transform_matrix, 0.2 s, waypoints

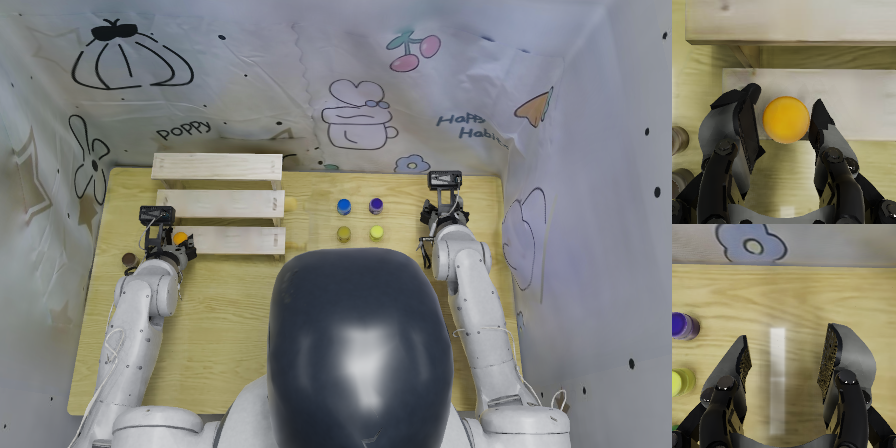R 524 -237 110, 76 -1 -64, 0 -100 1, 55. L 451 355 90, 71 -1 -71, -1 -100 0, 35. Camera 28 10 1288, 36 -1 -93, -1 -100 0
right matrix: 0.645 -0.002 0.764 0.524 0.004 -1.000 -0.006 -0.237 0.764 0.006 -0.645 0.110; gripper: 0.055
left matrix: 0.708 -0.014 0.706 0.451 -0.008 -1.000 -0.012 0.355 0.706 0.003 -0.708 0.090; gripper: 0.035

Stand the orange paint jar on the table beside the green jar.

right matrix: 0.644 -0.001 0.765 0.524 0.005 -1.000 -0.006 -0.237 0.765 0.007 -0.644 0.111; gripper: 0.054
left matrix: 0.709 -0.015 0.705 0.430 -0.011 -1.000 -0.011 0.356 0.705 0.000 -0.709 0.111; gripper: 0.022
